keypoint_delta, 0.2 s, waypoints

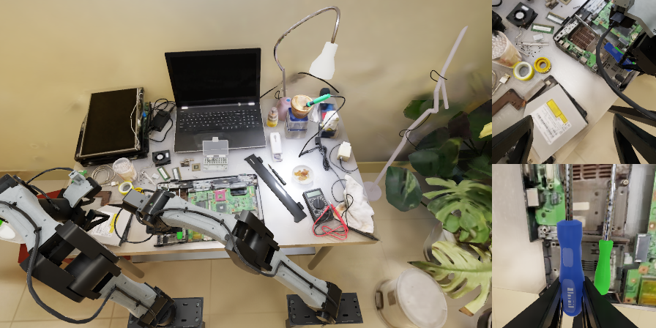R -251 844 320, -16 97 19, 98 13 12, 20. L -419 710 323, 40 82 41, 73 -2 -68, 77. Camera 904, 0 83 56, 100 0 0

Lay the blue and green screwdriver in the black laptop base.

R489519493527504503487497498 L500500500503500497497500503
